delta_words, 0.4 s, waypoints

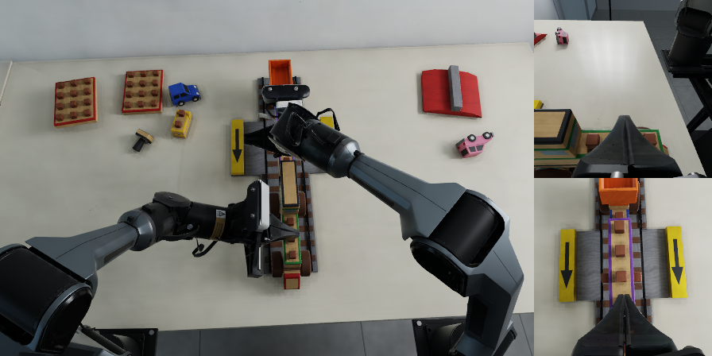R 38 689 415, 0 89 46, 100 0 1, 0. L 39 691 220, 89 45 1, 1 0 -100, 0. Camera 827, 0 90 43, 100 0 0

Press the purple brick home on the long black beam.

R left 2 down 6 away 2 tipaway 0 L left 1 down 14 away 3 tipaway 0
